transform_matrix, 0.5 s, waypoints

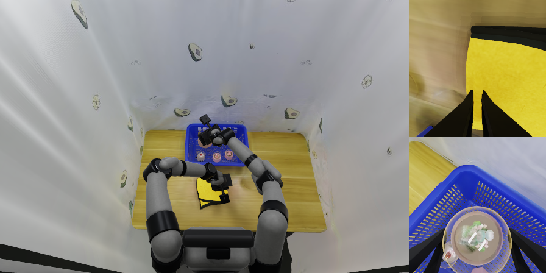R 607 41 141, 51 41 -75, 60 -80 -2, 76. L 349 -54 30, 2 -20 -98, -17 96 -20, 8. Camera -114 26 1293, 52 1 -85, 1 -100 -1
right matrix: 0.612 0.601 0.515 0.607 0.440 -0.799 0.410 0.041 0.658 -0.025 -0.753 0.141; gripper: 0.076
left matrix: -0.985 -0.171 0.020 0.349 -0.172 0.964 -0.201 -0.054 0.015 -0.201 -0.979 0.030; gripper: 0.008

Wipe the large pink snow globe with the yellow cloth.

right matrix: 0.625 0.587 0.515 0.603 0.446 -0.810 0.382 0.034 0.641 -0.009 -0.767 0.083; gripper: 0.035
left matrix: -0.981 -0.189 0.031 0.355 -0.191 0.961 -0.199 -0.054 0.008 -0.201 -0.979 0.031; gripper: 0.000
